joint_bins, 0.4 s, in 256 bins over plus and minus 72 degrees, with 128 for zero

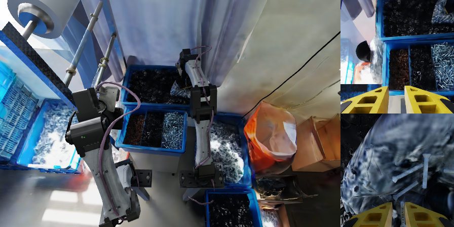R joints 8 134 122 -68 -2 -9, 487 -92 79, 15 6 -99, 30 -95 -1, 12. L joints 20 51 90 -90 15 19, 159 182 346, 67 -3 -74, -7 -100 -2, 16. Camera -172 -11 926, 50 -1 -87, 1 -100 1

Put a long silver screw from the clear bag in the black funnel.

128 128 128 128 127 128 0 128 128 128 128 128 128 46
